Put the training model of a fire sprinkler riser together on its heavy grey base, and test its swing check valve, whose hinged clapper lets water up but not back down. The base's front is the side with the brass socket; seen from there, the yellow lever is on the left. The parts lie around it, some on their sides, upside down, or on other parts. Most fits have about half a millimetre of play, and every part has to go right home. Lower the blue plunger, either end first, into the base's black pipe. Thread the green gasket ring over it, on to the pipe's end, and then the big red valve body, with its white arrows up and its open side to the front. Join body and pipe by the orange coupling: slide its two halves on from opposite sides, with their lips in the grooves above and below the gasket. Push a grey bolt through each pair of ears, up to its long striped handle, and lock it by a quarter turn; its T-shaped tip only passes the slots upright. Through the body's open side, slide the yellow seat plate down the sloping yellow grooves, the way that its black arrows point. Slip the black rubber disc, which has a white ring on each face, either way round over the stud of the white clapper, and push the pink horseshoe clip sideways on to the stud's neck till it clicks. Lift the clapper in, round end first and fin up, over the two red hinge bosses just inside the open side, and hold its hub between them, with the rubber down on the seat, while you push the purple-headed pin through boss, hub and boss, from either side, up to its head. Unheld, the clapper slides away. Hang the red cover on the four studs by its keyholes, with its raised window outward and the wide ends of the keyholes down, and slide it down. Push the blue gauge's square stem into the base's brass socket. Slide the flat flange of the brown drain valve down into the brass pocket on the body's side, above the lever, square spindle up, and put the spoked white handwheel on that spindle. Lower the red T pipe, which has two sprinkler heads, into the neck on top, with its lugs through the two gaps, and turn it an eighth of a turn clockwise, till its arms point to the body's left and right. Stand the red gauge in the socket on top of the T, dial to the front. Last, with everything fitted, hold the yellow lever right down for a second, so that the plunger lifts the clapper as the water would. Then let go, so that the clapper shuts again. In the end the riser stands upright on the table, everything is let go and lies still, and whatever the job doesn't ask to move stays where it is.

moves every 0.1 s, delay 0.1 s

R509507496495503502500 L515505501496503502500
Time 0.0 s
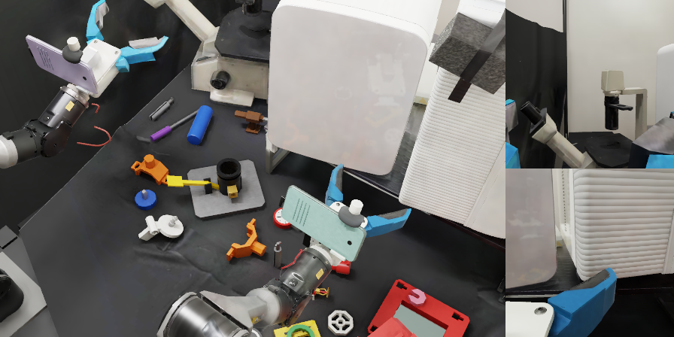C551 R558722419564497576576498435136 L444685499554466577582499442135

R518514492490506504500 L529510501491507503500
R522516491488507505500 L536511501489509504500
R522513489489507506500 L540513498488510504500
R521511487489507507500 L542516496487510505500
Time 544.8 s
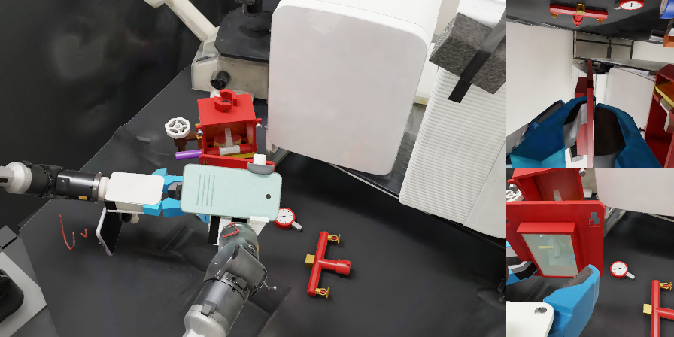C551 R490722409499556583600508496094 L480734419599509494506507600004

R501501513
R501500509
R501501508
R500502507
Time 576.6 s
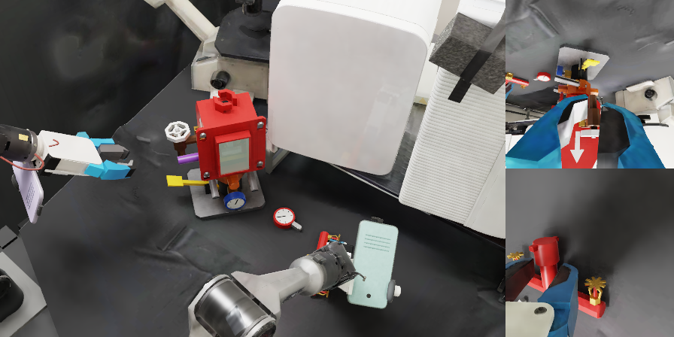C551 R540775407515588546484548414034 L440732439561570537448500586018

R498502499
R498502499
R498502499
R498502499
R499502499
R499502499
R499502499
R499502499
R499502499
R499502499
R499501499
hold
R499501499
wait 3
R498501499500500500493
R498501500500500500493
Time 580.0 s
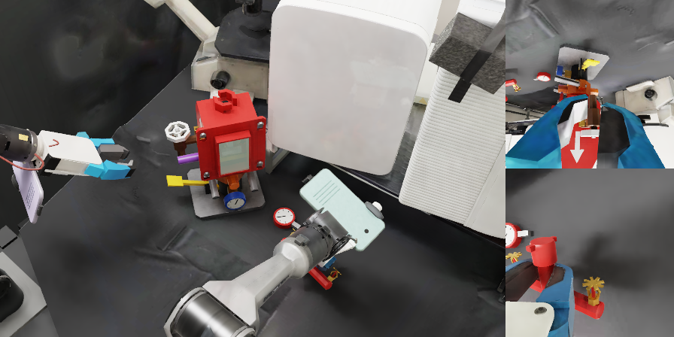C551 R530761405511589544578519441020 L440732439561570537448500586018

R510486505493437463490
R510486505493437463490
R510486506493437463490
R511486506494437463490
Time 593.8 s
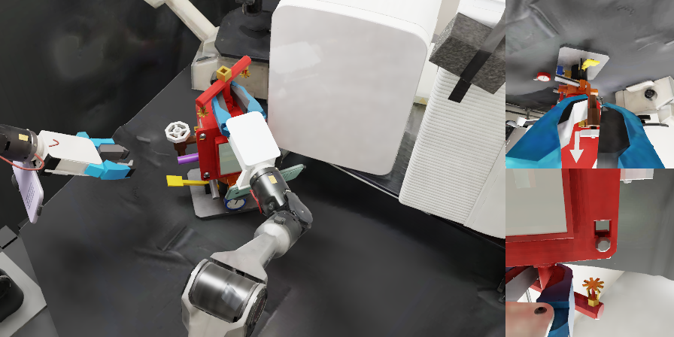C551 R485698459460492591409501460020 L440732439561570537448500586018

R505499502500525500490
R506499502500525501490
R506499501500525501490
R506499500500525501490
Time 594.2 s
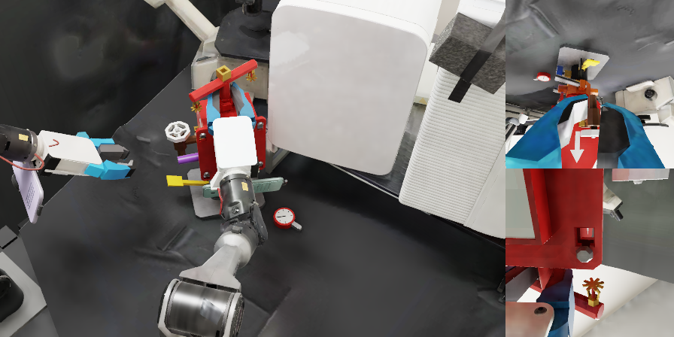C551 R485698460489492599401501489020 L440732439561570537448500586018

R506500500500524501490
R506500499499524501490
R506500499499520501490
R505500500499517501490
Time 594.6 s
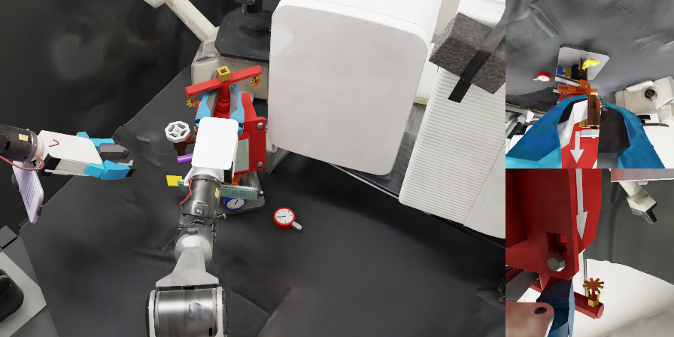C551 R486698459511492599401501511020 L440732439561570537448500586018

R504500501500512501490
R504500501500510501490
R503500501500506501490
R503499501500504501490
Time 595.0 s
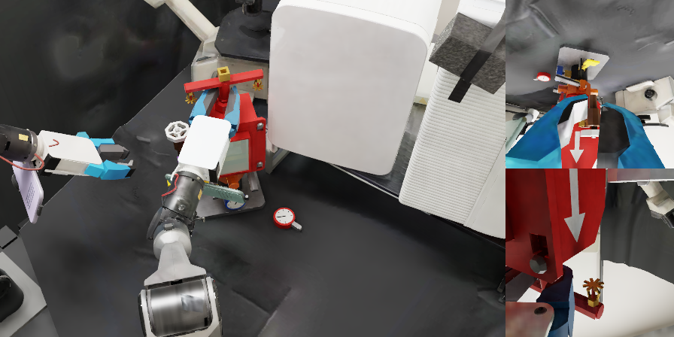C551 R486698459524492597403502524020 L440732439561570537448500586018

R502499501
R502499502
R502499502
R502499501
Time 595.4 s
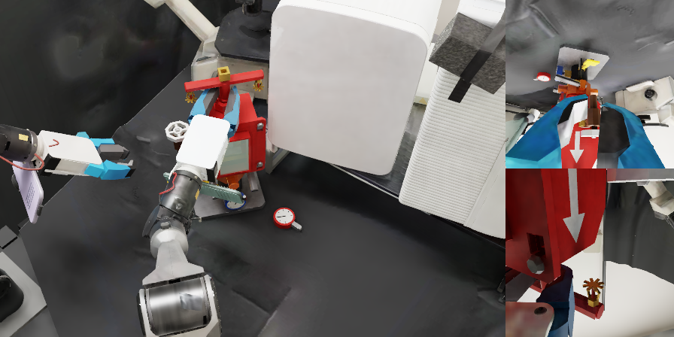C551 R486698459525493596403501525020 L440732439561570537448500586018

hold
hold
hold
hold
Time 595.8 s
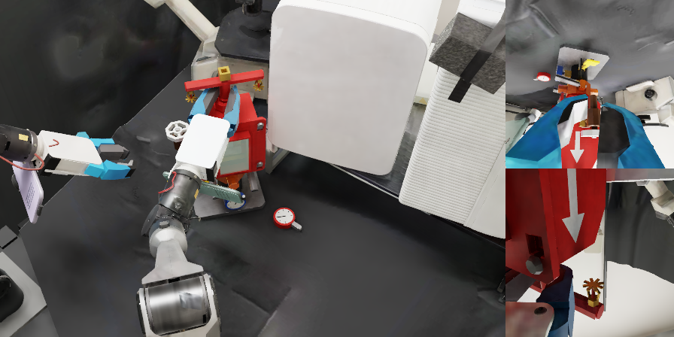C551 R487698459526493596403501526020 L440732439561570537448500586018

R500498500
R500497500
R500497500501500500514
R500497500501500500514
R499497500501500500511
R499494499
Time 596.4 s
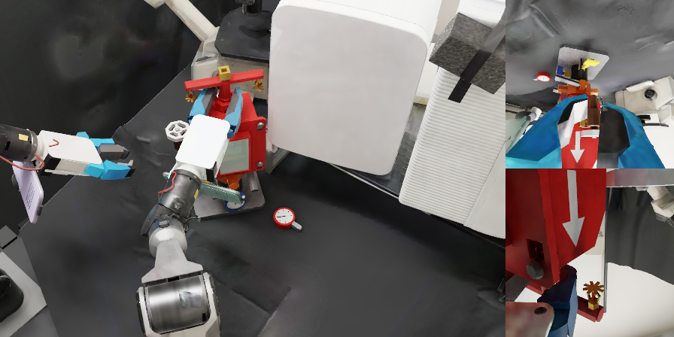C551 R487699459526493596404501526031 L440732439561570537448500586018

R499493499
R500494499
R500494499
R498494491
R496495484
R494496471
R493497463
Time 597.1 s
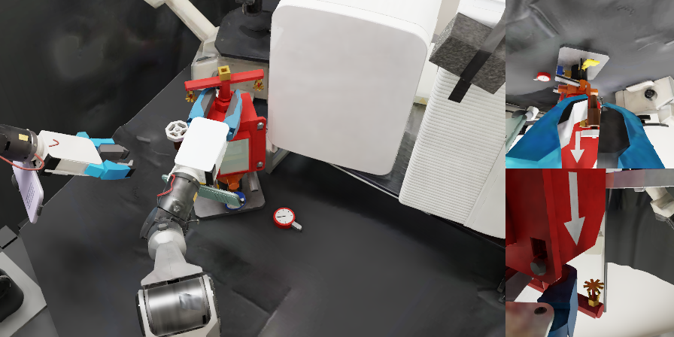C551 R486699457526493596404501526032 L440732439561570537448500586018

R499496457498497500500
R506494455496494500500
R508494462496493500500
R506504465493492499500
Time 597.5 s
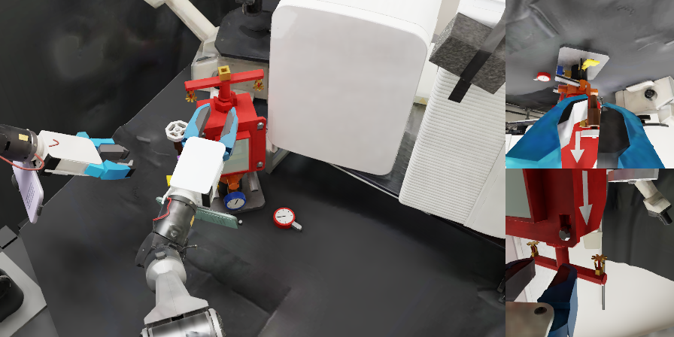C551 R486697442522496597402499522032 L440732439561570537448500586018

R503514465490490498500
R500516472491491498500
R498524477488491497500
R498531479485491497500
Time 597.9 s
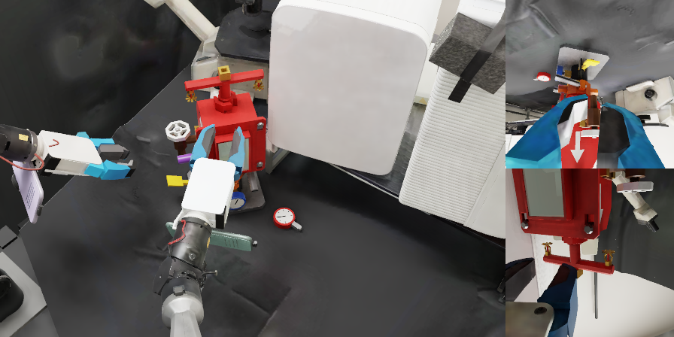C551 R487701432513505599401501513032 L440732439561570537448500586018

R500538483481492496507
R502544488478493496507
R505544495477494495509
R508539500477494494506
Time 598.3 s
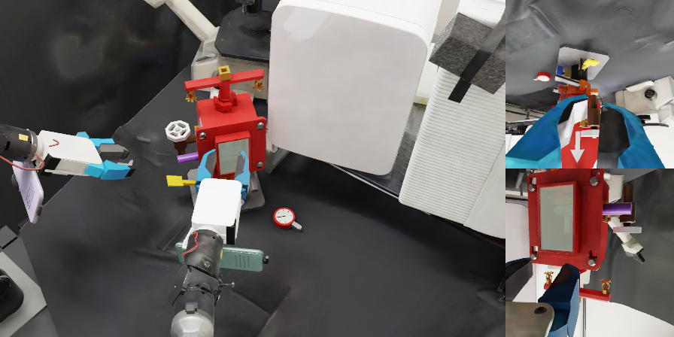C551 R488713427507525597400504506040 L440732439561570537448500586018

R513534504477495494508
R517537506476496494506
R521540505475497495508
R525540505475498495506
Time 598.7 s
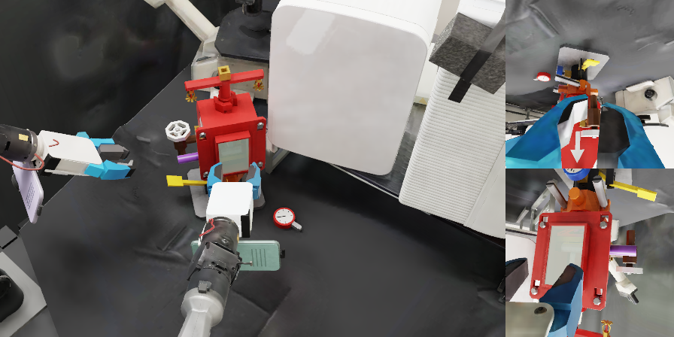C551 R493726429503551586400509499052 L440732439561570537448500586018

R528539504475497496509
R530538503476497496506
R521527500483497497500
R520527498483496497507
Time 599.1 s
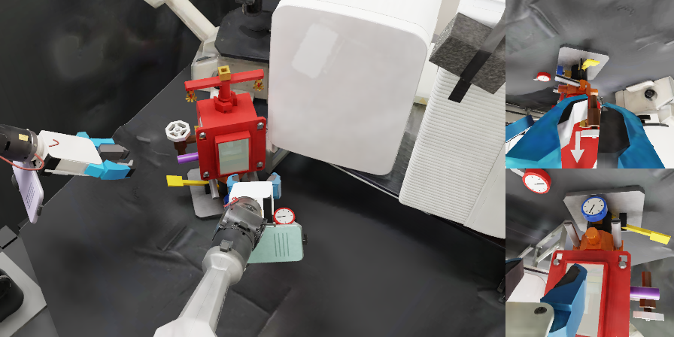C551 R501736431503569572401510494060 L440732439561570537448500586018

R524529498481495497507
R521524498485496497500
R522527496484495497500
R523531496482493498500
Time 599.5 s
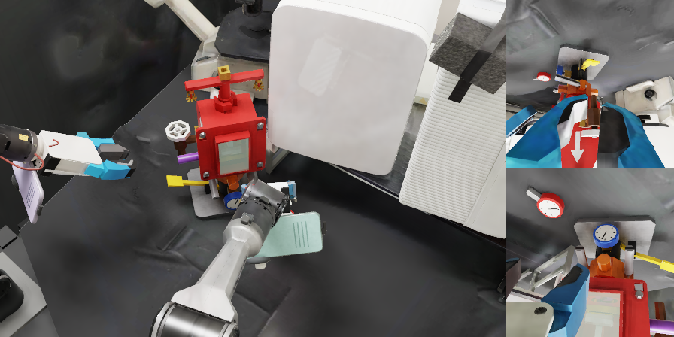C551 R508744431501581558401510488066 L440732439561570537448500586018

R519526496485494498500
R517529495486492499500
R515530496487490500500
R514530497487490501500
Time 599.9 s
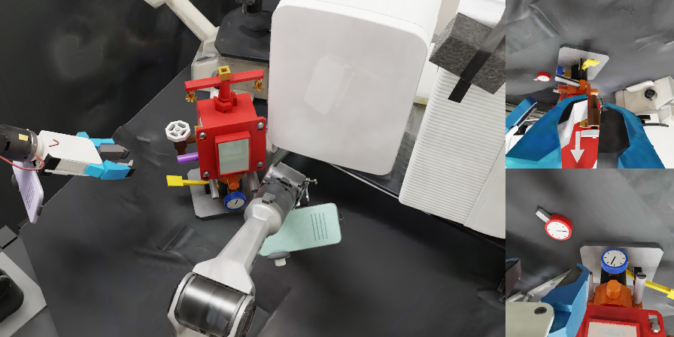C551 R514752431498589546402509479066 L440732439561570537448500586018

R509521496491493501500
R503517497494494502500
R501515499497494502500
R501514501498494502500
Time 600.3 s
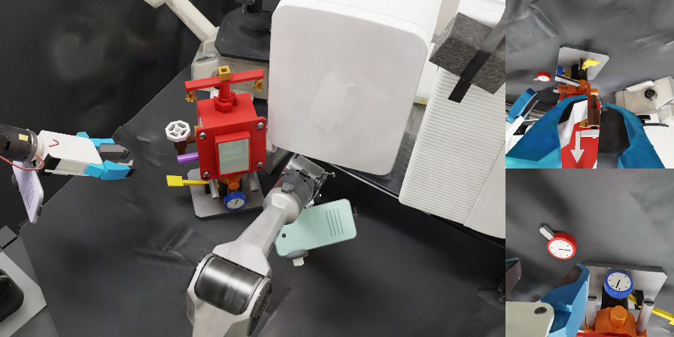C551 R518760431494592538405506471066 L440732439561570537448500586018

R500513501498495503500
R500510502498496503500
R499508501499497503500
R498508500499497502500
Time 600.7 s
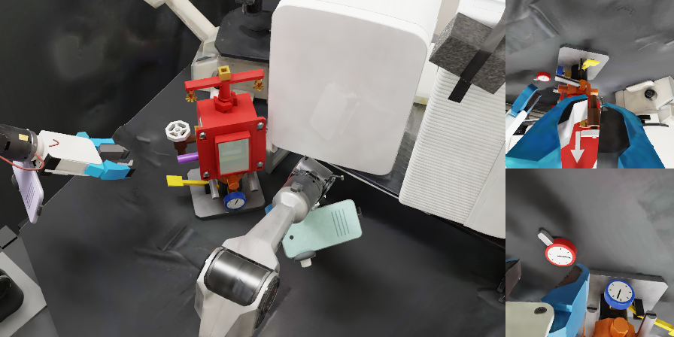C551 R518764433491593536406504466066 L440732439561570537448500586018

R498508500498497502500
R499508500498497502500
R499505499499498502500
R498502498
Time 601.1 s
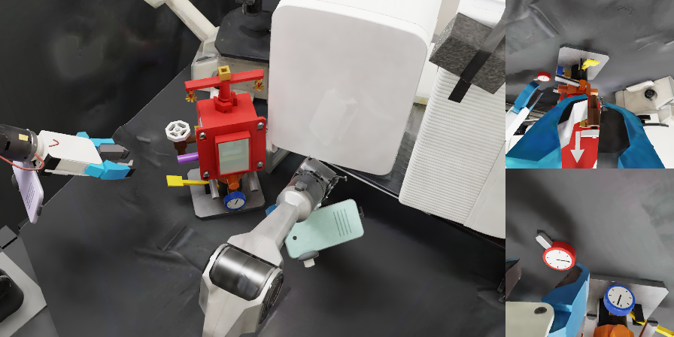C551 R519767433489593535407503463066 L440732439561570537448500586018

R498500497
R498500497
R498500497
R498500497
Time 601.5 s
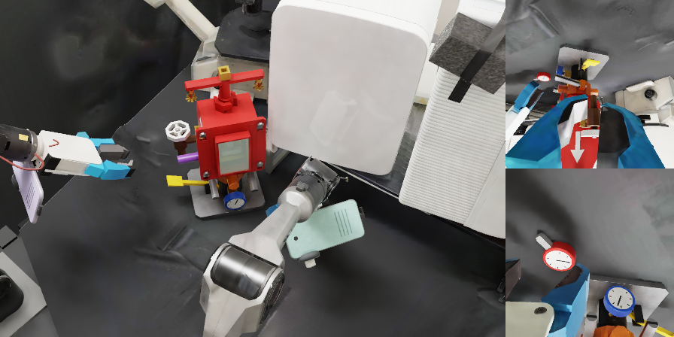C551 R519767433488593535407503463066 L440732439561570537448500586018

R498500498
R498500498
hold
hold
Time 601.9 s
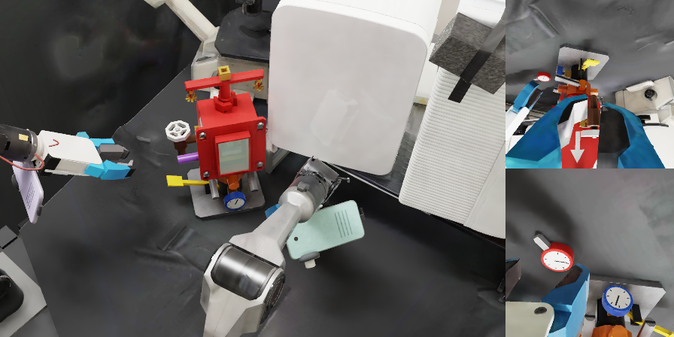C551 R518767433487593534407501462066 L440732439561570537448500586018

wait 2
R498508504500501501500
R497514507500502501500
R497515508
R498515509501503500500
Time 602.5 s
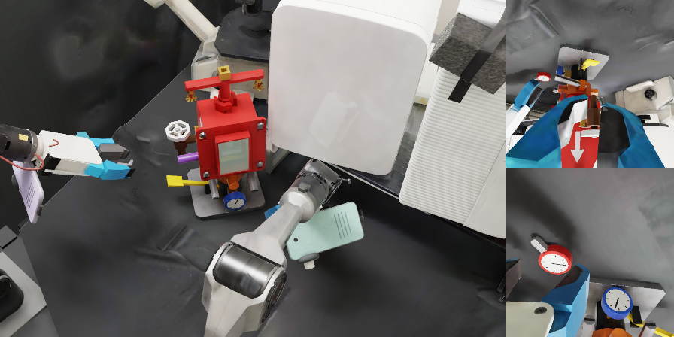C551 R518770433486593534407500463066 L440732439561570537448500586018

R497514509501503500500
R496512508501503500500
R496511508501503500500
R497510507
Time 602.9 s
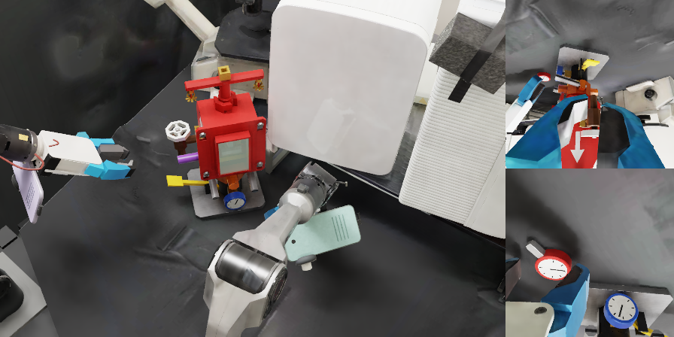C551 R518773435487593534406500465066 L440732439561570537448500586018

R498508506
R498508506
R497509506
R497508505
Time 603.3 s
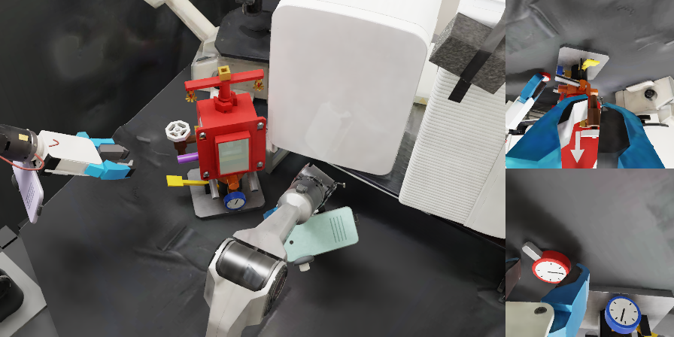C551 R517775436487593535406500466066 L440732439561570537448500586018

R497505504
R498503503
R499502503
R499502503
R499502503
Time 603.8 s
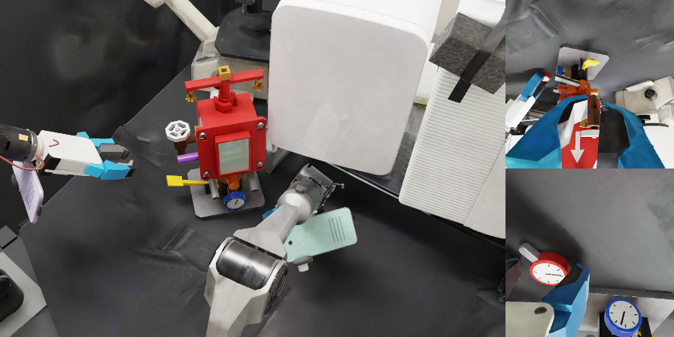C551 R517776436487593535406500466066 L440732439561570537448500586018

R499502502
R499502501
hold
hold
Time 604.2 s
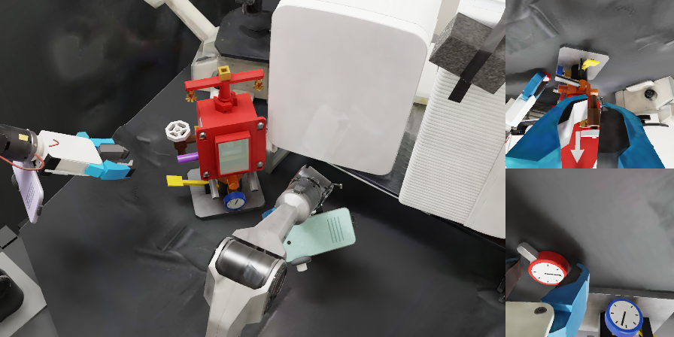C551 R517777437488593535406500466066 L440732439561570537448500586018

hold
hold
R500500500500500500460
R500500500500500500460
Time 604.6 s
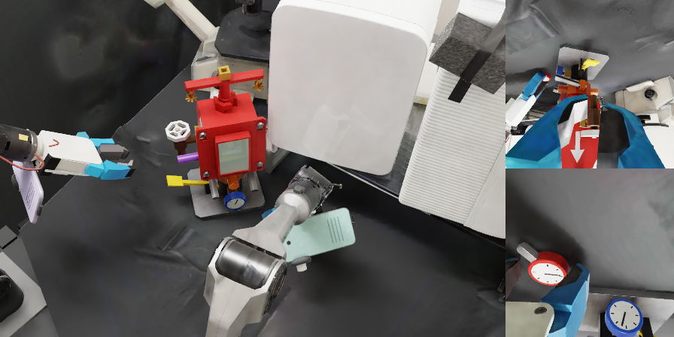C551 R516777437488593535406500467052 L440732439561570537448500586018

R500500500500500500460
R500500500500500500460
R501500500500500500460
R500500500500500500460
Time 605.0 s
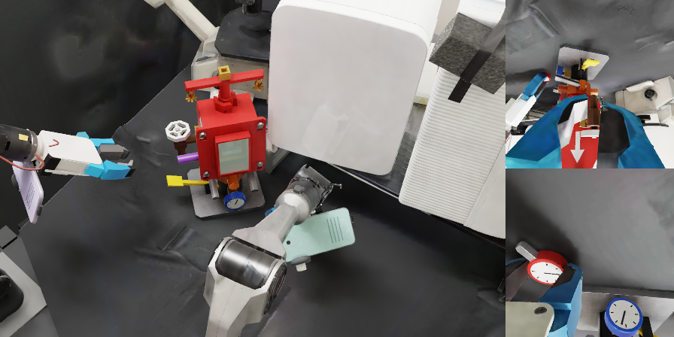C551 R516777437488593535406500467046 L440732439561570537448500586018

R500486493
R501473486
R498452483504507502490
R497434482509513504490
R494426483513518505490
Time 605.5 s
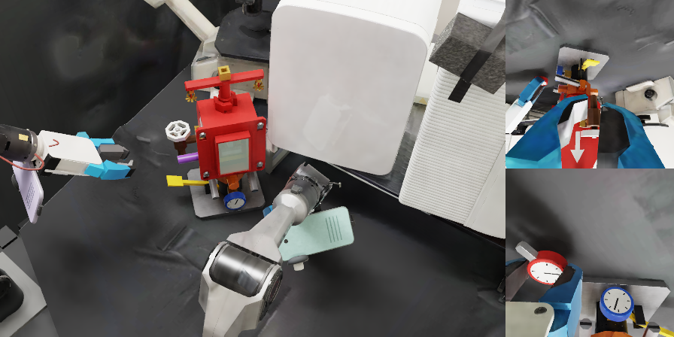C551 R515766434488591539404500472046 L440732439561570537448500586018

R489425486515519505490
R485426490517519503490
R485427494519519502490
R483428497521517501490
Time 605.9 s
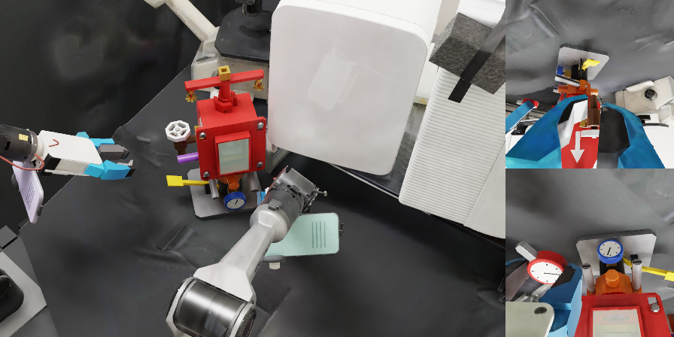C551 R510743429495583555400498494046 L440732439561570537448500586018

R485430498522516501490
R487432500523513502490
R487432502524512502490
R487432504525509503490
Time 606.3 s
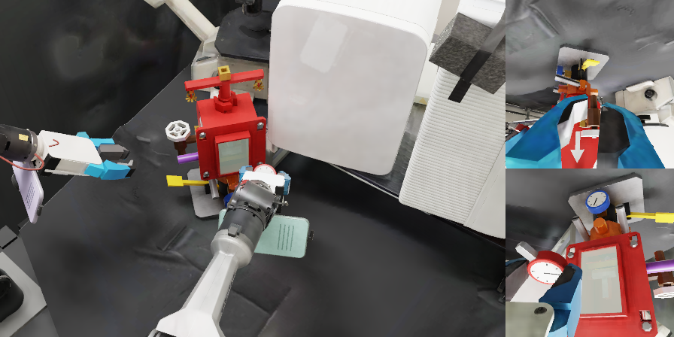C551 R504726429503571571400496508046 L440732439561570537448500586018

R486432505526508504490
R486432507527506504490
R485432508527505505490
R484432509527503506490
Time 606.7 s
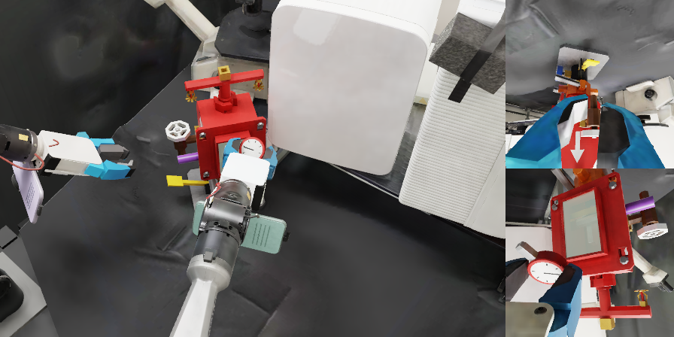C551 R498707432507548587402486516046 L440732439561570537448500586018

R483432509527501507490
R483433511527499507490
R483434512528498507490
R484437514528498508490
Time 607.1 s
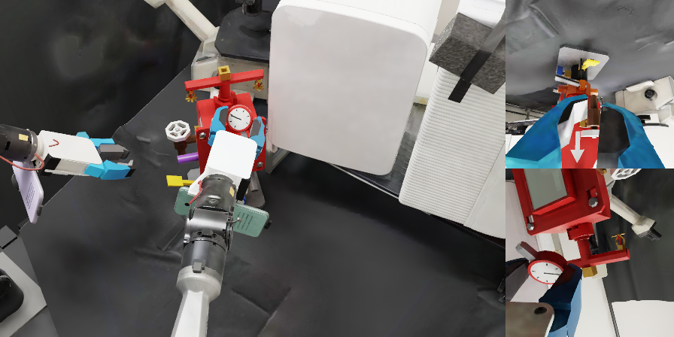C551 R493692436505527596404476512046 L440732439561570537448500586018

R485440517527497510490
R488449522526497511490
R489457525525496512490
R490468525522495510490
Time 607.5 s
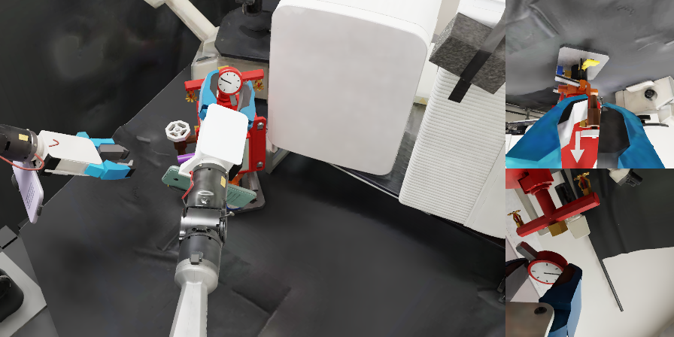C551 R489677444503500600408462503046 L440732439561570537448500586018

R492476521518495508490
R494481517515496506490
R495484510511497504490
R496485508510497503490
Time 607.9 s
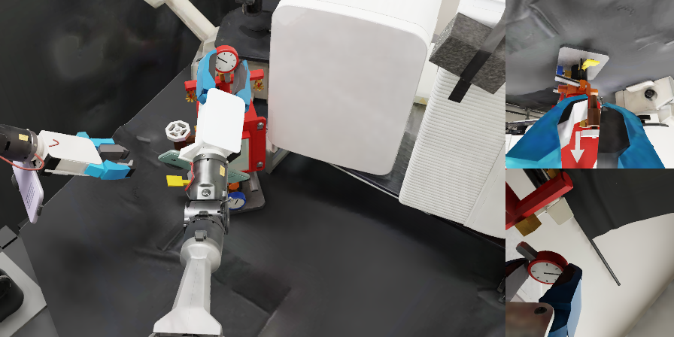C551 R487674453500482598413452491046 L440732439561570537448500586018

R497486506509497503490
R496486506509497503490
R497486505509497502490
R498486505509498502490
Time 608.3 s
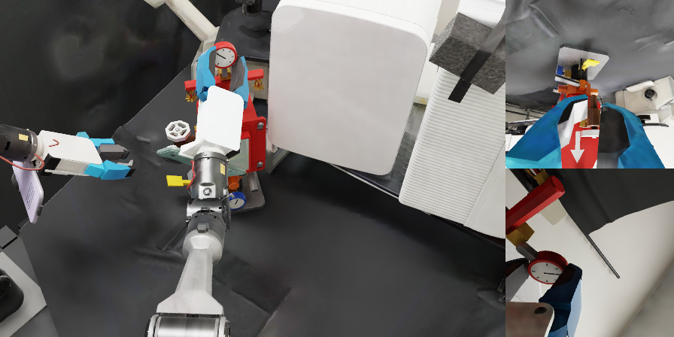C551 R486674456498477597416448487046 L440732439561570537448500586018

R498487506508497502490
R498489505507498501490
R498491503504498500490
R499488499504499499490
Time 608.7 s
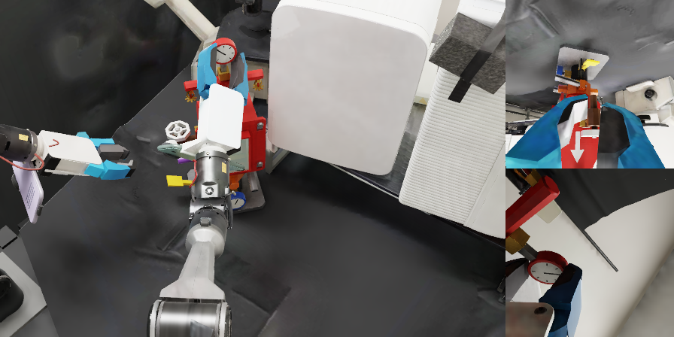C551 R486674458498472596418445482046 L440732439561570537448500586018

R499485497504500498490
R499484497504500498490
R498485497504500498490
R499487497504500498490
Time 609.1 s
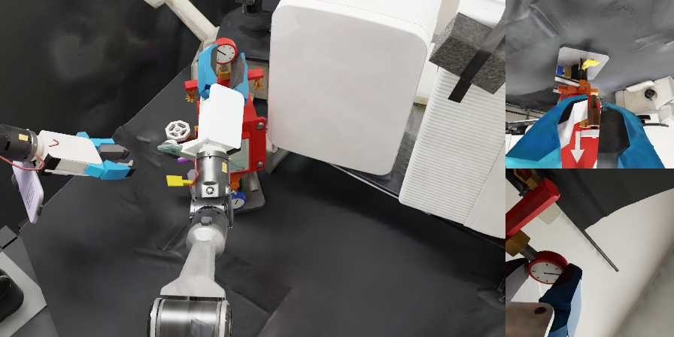C551 R486674459497472596419445481046 L440732439561570537448500586018

R499491498503500498490
R500495499
hold
hold
